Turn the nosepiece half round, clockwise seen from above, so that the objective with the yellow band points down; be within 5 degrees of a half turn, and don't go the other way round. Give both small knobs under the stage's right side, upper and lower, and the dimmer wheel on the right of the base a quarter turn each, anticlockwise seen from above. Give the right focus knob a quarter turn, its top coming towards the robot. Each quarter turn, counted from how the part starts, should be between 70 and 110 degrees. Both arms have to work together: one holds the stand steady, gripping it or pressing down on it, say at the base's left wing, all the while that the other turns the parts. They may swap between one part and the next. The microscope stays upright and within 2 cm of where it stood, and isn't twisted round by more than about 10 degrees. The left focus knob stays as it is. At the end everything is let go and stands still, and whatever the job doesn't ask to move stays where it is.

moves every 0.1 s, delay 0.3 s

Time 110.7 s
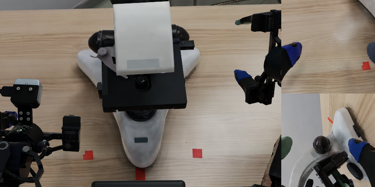C558 R543667380456554572503581441089e544636291 L452687352506568573600499493100e442638262

done
